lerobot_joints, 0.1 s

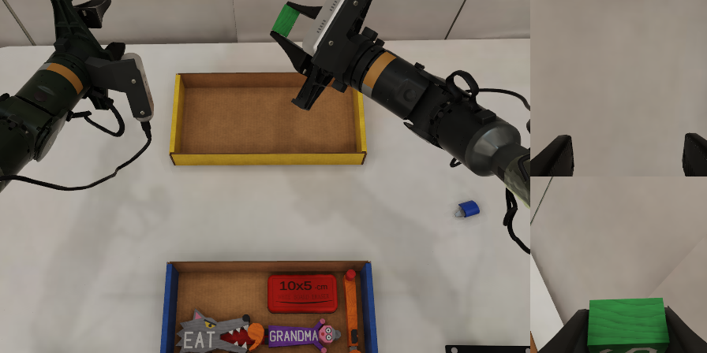R joints 22 100 -63 -48 -33 3, 445 -29 302, 67 72 -16, 66 -48 58, 35. L joints -9 93 -56 26 -12 57, 471 217 264, 91 -21 -35, -37 -9 -93, 61. Camera -9 -11 857, 40 2 -92, 0 -100 -2
{"right_j1.pos": 22.5, "right_j2.pos": 99.8, "right_j3.pos": -63.2, "right_j4.pos": -48.2, "right_j5.pos": -33.4, "right_j6.pos": 2.7, "right_grip.pos": 35, "left_j1.pos": -8.9, "left_j2.pos": 93.1, "left_j3.pos": -56.1, "left_j4.pos": 26.1, "left_j5.pos": -11.8, "left_j6.pos": 56.7, "left_grip.pos": 61}

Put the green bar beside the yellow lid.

{"right_j1.pos": 21.7, "right_j2.pos": 99.1, "right_j3.pos": -63.3, "right_j4.pos": -43.1, "right_j5.pos": -22.3, "right_j6.pos": 16.8, "right_grip.pos": 0, "left_j1.pos": -12.1, "left_j2.pos": 94.9, "left_j3.pos": -56.3, "left_j4.pos": 17.8, "left_j5.pos": 6.4, "left_j6.pos": 57.2, "left_grip.pos": 60}
